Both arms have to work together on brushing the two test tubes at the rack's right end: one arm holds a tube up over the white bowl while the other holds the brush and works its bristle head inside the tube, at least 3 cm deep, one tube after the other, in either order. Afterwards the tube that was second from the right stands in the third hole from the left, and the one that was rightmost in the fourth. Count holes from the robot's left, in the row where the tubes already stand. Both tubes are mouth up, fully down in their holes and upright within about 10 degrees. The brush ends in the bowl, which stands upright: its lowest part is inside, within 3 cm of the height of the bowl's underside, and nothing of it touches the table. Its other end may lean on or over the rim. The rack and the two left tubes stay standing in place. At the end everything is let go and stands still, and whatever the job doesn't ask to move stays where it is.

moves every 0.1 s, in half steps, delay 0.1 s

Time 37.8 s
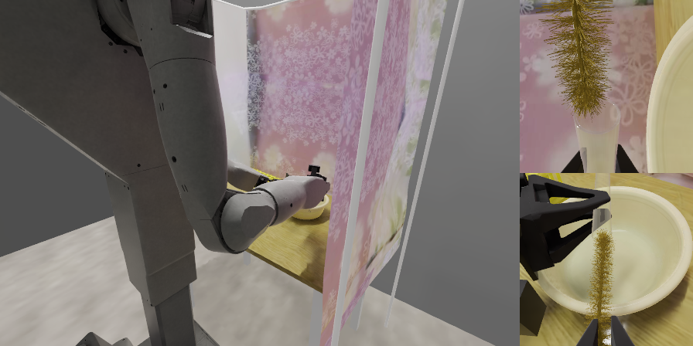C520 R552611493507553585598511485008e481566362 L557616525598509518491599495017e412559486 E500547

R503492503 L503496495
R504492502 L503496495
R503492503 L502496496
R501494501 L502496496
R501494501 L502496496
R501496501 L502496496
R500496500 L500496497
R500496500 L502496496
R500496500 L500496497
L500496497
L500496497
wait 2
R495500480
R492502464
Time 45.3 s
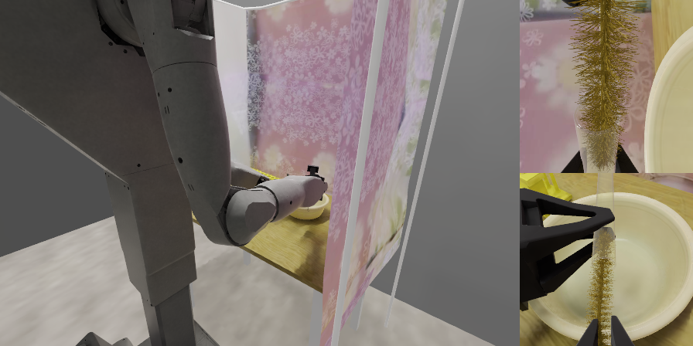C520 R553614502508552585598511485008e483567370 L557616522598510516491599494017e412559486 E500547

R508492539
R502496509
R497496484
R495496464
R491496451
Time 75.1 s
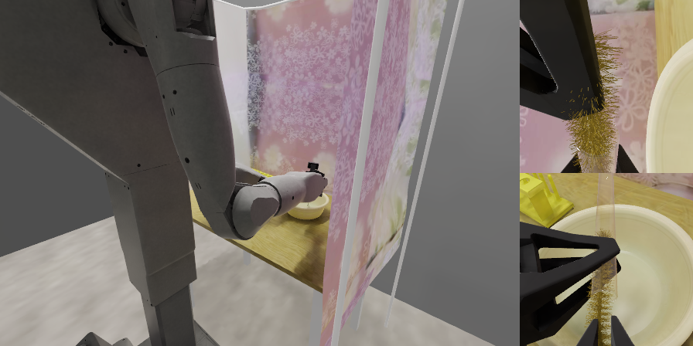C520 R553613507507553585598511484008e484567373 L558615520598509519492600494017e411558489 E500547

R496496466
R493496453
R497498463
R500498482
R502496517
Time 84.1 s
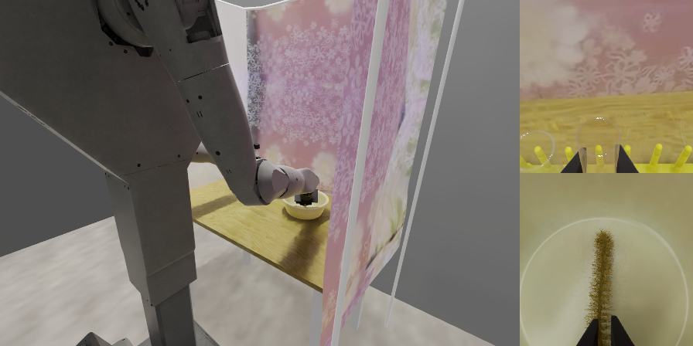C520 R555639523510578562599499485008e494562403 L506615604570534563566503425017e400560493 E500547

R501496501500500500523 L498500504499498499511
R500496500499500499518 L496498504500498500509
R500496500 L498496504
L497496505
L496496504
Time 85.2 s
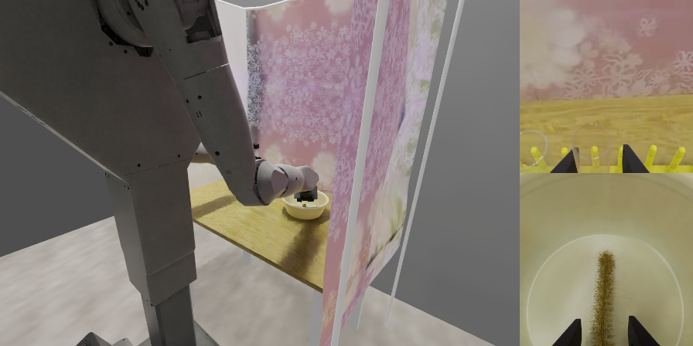C520 R555632526511574567599498486029e493563400 L504613601571532562565502424026e396561489 E500547

R496428469521500497500 L431496449
R494428460523500496500 L428492446
R492432461523500496500 L432490445
R489450470517500498500 L450488459
R490468477511500501500 L464490471
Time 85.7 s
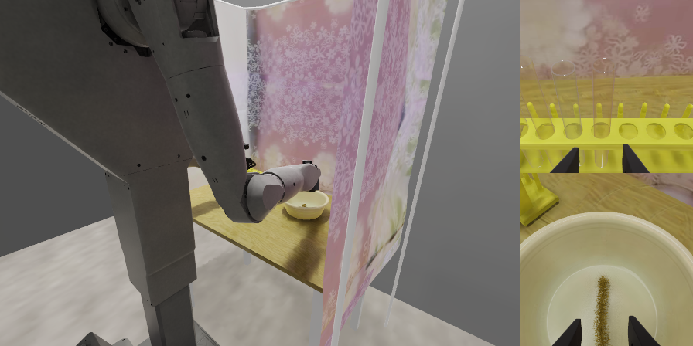C520 R554615519513559579599498485029e489566387 L490610589571532563566502425026e381566479 E500547

R495484488 L481496485
R498494494 L490498498
R499496499 L496496501
R499496499 L497494503
L497496503
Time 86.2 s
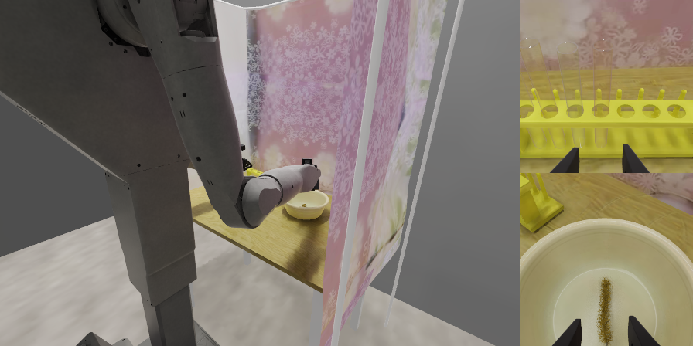C520 R554613518513558581599499485029e487566384 L488611587571533562566501425026e376566476 E500547

L497498503
L497498503
L499496501
L499496501
hold
hold
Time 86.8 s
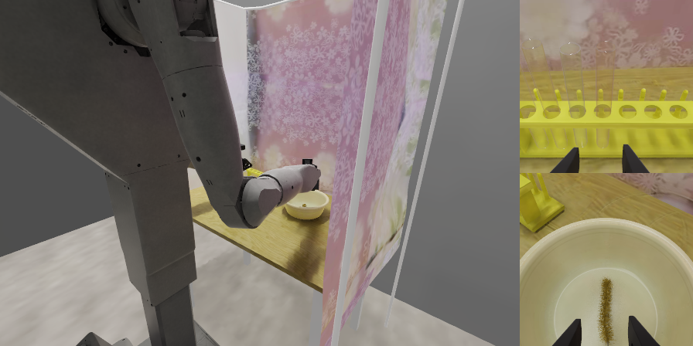C520 R553613518513557581599499485029e487566384 L487611588570534563566502425026e376566476 E500547

hold
hold
hold
hold
hold
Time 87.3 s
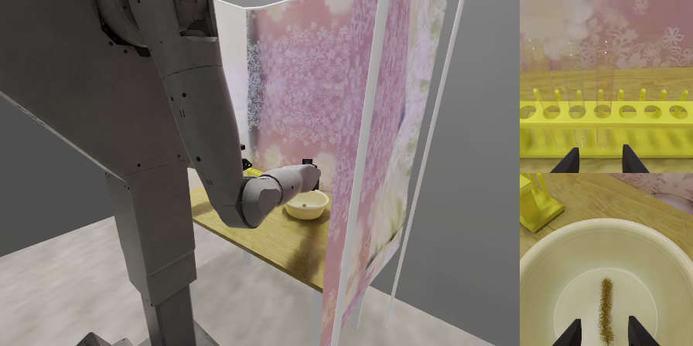C520 R553613518513557581599499485029e487566384 L487611588570534563566502425026e376566476 E500547

hold
hold
hold
hold
hold
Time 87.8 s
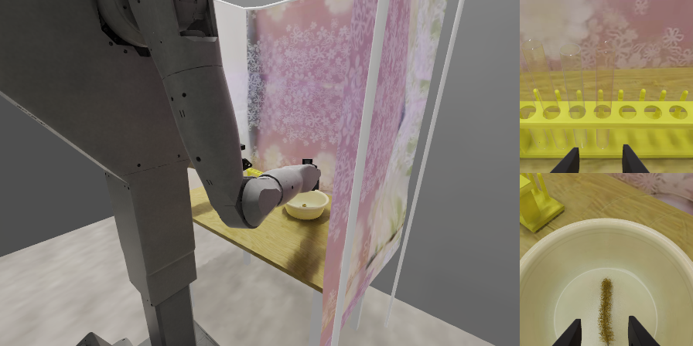C520 R553613518513557581599499485029e487566384 L487611588570534563566502425026e376566476 E500547

done
